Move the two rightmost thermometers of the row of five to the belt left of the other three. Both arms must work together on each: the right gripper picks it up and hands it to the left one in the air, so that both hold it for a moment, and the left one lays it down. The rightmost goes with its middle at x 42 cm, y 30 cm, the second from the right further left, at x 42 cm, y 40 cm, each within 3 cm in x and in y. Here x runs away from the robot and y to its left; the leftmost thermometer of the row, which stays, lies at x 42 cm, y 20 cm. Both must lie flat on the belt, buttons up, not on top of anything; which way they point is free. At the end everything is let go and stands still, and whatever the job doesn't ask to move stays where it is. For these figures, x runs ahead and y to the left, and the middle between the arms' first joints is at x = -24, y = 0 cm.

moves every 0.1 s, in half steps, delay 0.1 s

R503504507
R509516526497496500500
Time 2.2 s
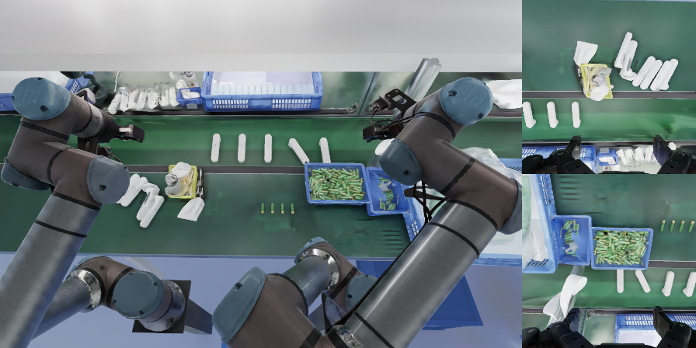C558 R583653375499587549400500499087 L402656377499589546400498501088

R514538557494490501500
R517568593490482500500
R513602630487476501500
R499642662486468499500
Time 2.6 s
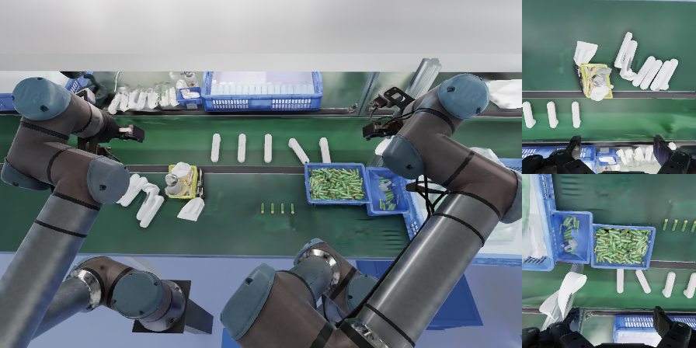C558 R584655379498588548400500496087 L402656377499589546400498501088

R478680688481464499500
R474652649486470499500
R449680656484468498500
R420710656484466496500
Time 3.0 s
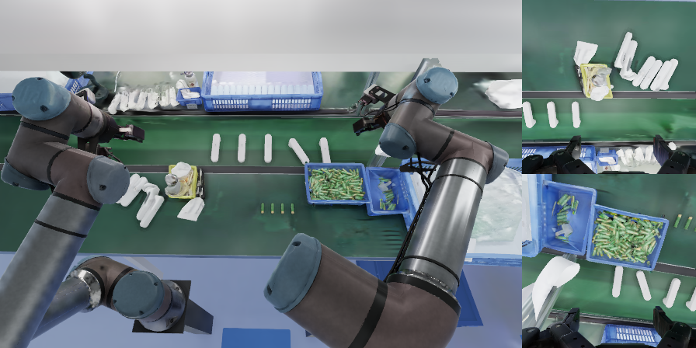C558 R584674400492591541402499482087 L402656377499589546400498501088

R430674622486474495500
R401706624486470495500
R379728613485468494500
R396686586488474496500
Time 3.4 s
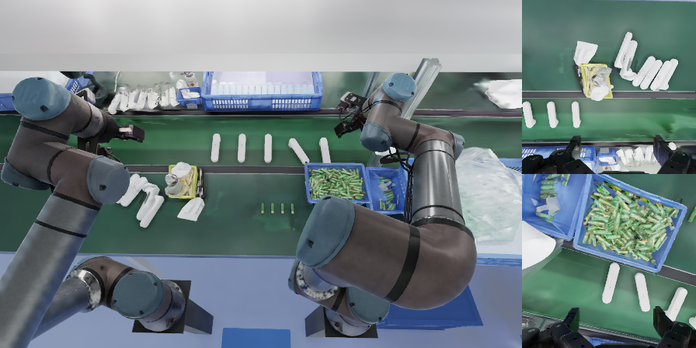C558 R575697417488593534405499470087 L402656377499589546400498501088

R379706576486472495500
R371710560487472493500
R396666541489478495500
R393666529492478494500
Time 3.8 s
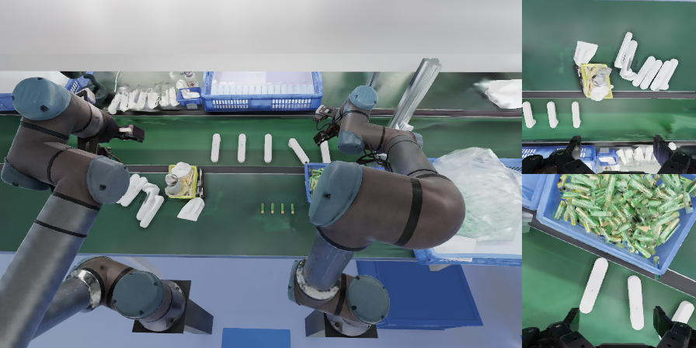C558 R561721427487595528409499459087 L402656377499589546400498501088

R403648519492482494500
R420620512494486495500
R444586506495490496500
R464554502497494498500
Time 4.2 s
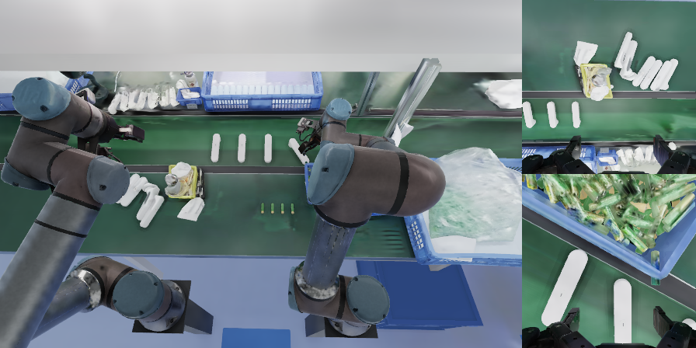C558 R549739430487596524413500451087 L402656377499589546400498501088

R481530499
R491516499
R496508499
R498504499
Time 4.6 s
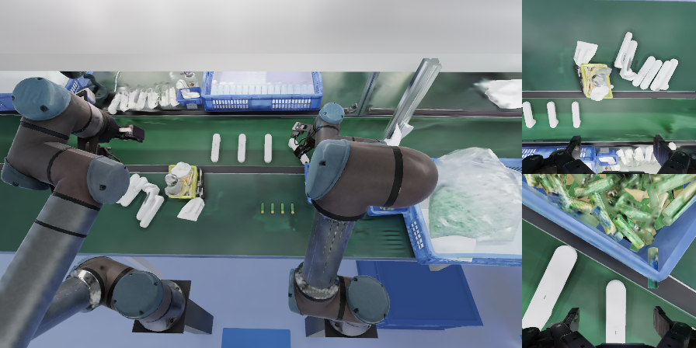C558 R546743430487597523414500450087 L402656377499589546400498501088

hold
hold
hold
hold
R500510500500500500467
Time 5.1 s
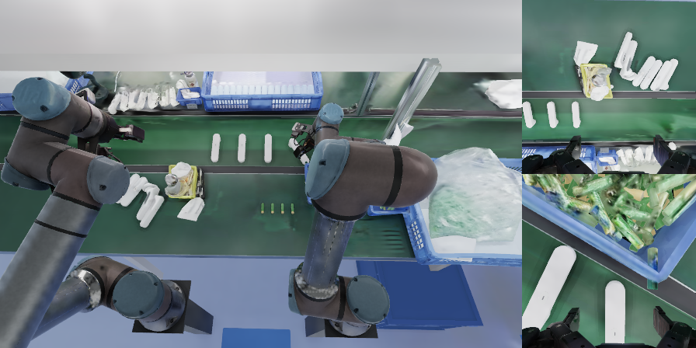C558 R546744430487597522414500450087 L402656377499589546400498501088

R499518502500500500467
R498528503500500500467
R496534505
R496536505500500500478
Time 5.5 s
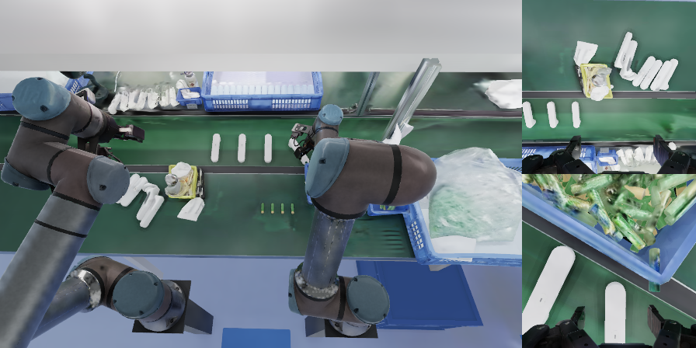C558 R546745430487597522414500450076 L402656377499589546400498501088

R495536506500500500494
R495534506
R495534506
R495532506
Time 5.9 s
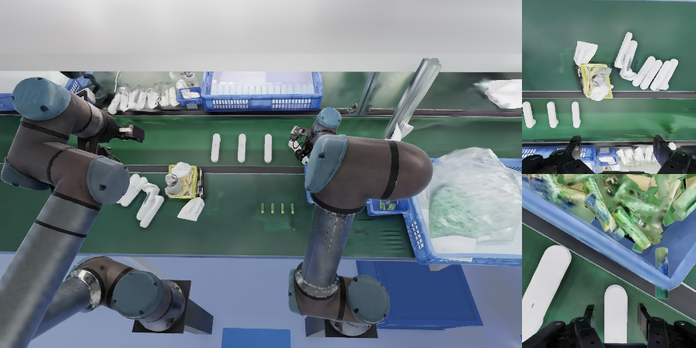C558 R545750431487597522414500450054 L402656377499589546400498501088

R495530506
R496522505500500500460
R498514503500500500460
R499508502500500500460
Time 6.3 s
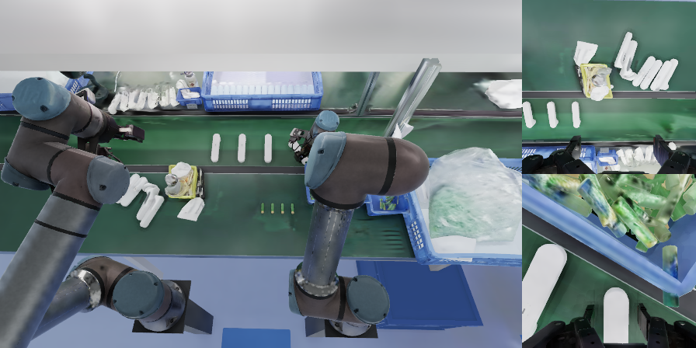C558 R545754432487597522414500450054 L402656377499589546400498501088

R500504503
R500502503502500501460
R500500503502498501469
R494470501500498500469
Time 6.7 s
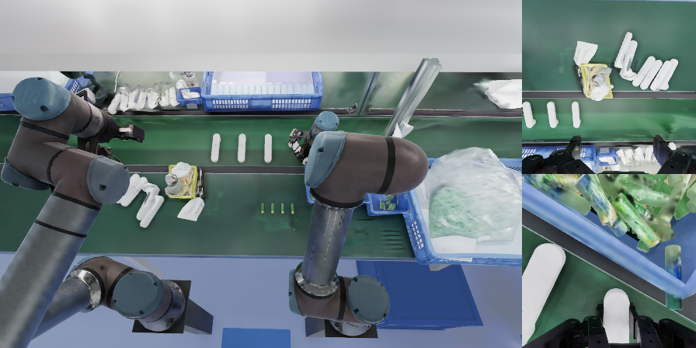C558 R545755432487597522414500450031 L402656377499589546400498501088

R488442499500498500469
R476416500500502500490
R462396502500504500490
R467416501
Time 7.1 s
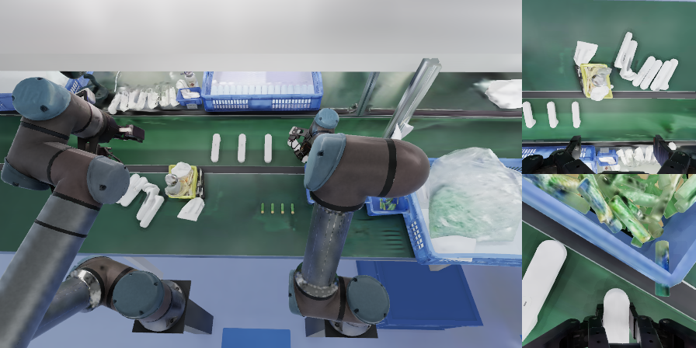C558 R543750432487597522414500449031 L402656377499589546400498501088

R476438500
R487462501
R494478501
R497486500
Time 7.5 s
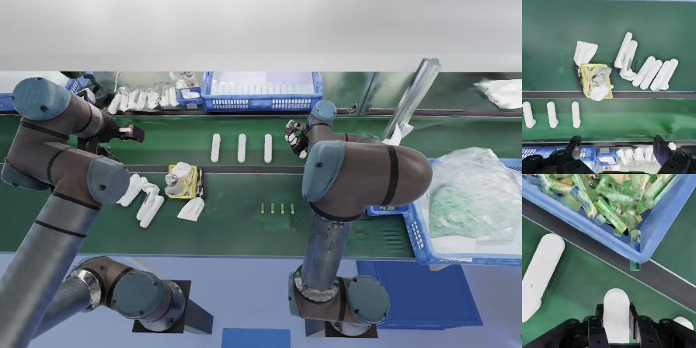C558 R540742432487597522413500451031 L402656377499589546400498501088

R500490500
R500492500
R500496500
hold
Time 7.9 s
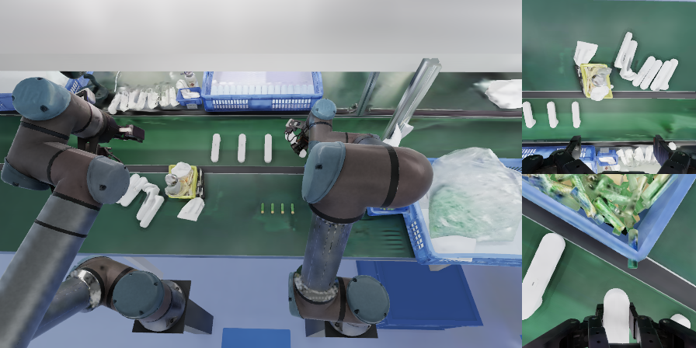C558 R540741432487597522413500451031 L402656377499589546400498501088

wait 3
R469496478500494500490
R397482414500478500490
R312468326500456500490
R327470336500460500490
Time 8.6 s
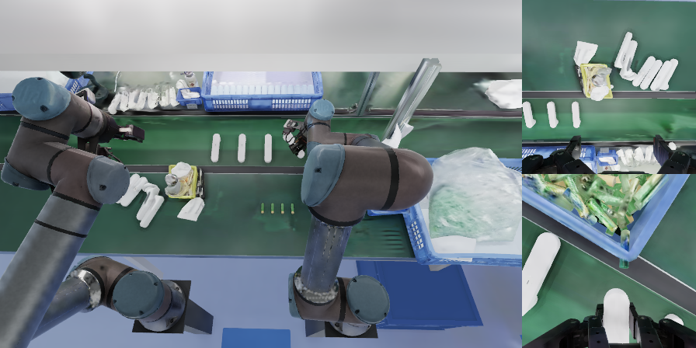C558 R535740429487597522414500448031 L402656377499589546400498501088

R292468272500446500490
R348478321500460500490
R345482287500454500490
R374488308500460500490
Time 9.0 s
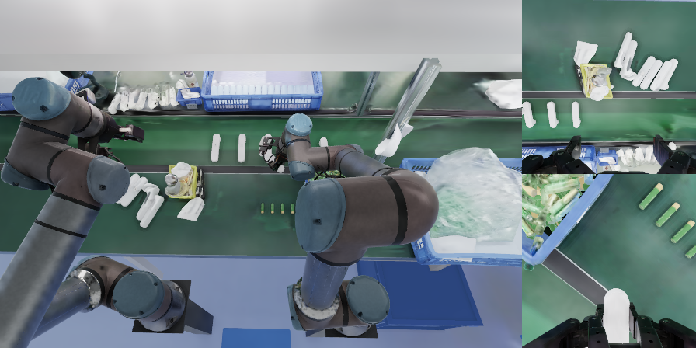C558 R512736406483597519426500433031 L402656377499589546400498501088

R409492353500470500490
R442496402500480500490
R471500445500488500490
R485502472499494502490
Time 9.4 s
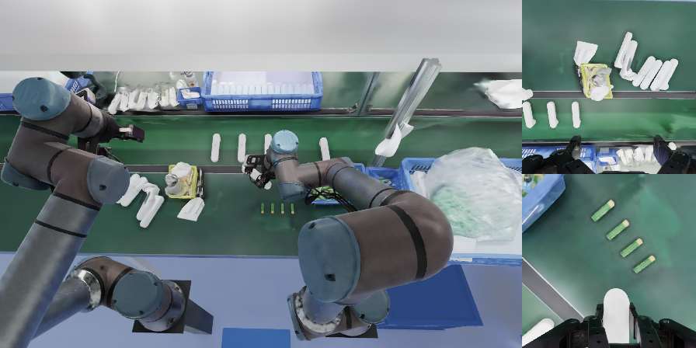C558 R500734387481597517436500423031 L402656377499589546400498501088

R493502485
R497502493
R498502496
hold
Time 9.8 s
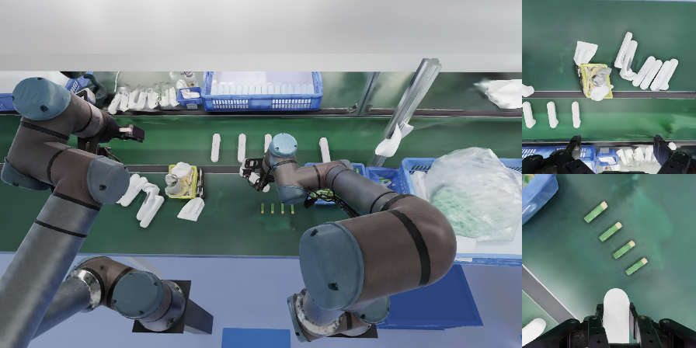C558 R499734385480597516437500422031 L402656377499589546400498501088

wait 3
L508506506498498499500
L530520519493496490500
L566544542484490481500
L608574565473482469500
